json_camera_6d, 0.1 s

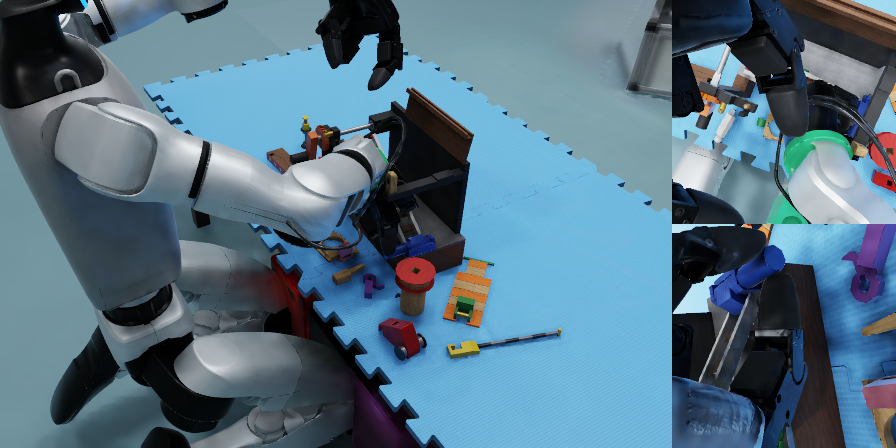R 74 36 911, 51 86 -5, -13 14 98, 14, tips 7 76 124, 4 99 117, -42 46 51. L 26 -189 821, -21 94 -28, -76 -34 -55, 51, tips -8 -57 130, -9 -116 125, -46 -48 60. Camera 655, 0 -79 -62
{"right": {"position": [0.074, 0.036, 0.911], "rotation": [-0.849, 0.496, -0.181, -0.130, 0.137, 0.982], "gripper": 0.014, "thumb": [0.007, 0.076, 0.124], "index": [0.004, 0.099, 0.117], "middle": [-0.042, 0.046, 0.051]}, "left": {"position": [0.026, -0.189, 0.821], "rotation": [0.610, -0.098, -0.786, -0.764, -0.336, -0.551], "gripper": 0.051, "thumb": [-0.008, -0.057, 0.130], "index": [-0.009, -0.116, 0.125], "middle": [-0.046, -0.048, 0.060]}}

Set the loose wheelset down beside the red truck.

{"right": {"position": [0.070, 0.030, 0.911], "rotation": [-0.849, 0.496, -0.180, -0.129, 0.136, 0.982], "gripper": 0.021, "thumb": [0.008, 0.076, 0.123], "index": [0.004, 0.098, 0.117], "middle": [-0.042, 0.046, 0.051]}, "left": {"position": [0.032, -0.187, 0.851], "rotation": [0.605, -0.154, -0.781, -0.784, -0.291, -0.549], "gripper": 0.026, "thumb": [-0.006, -0.066, 0.129], "index": [-0.008, -0.111, 0.124], "middle": [-0.046, -0.048, 0.060]}}
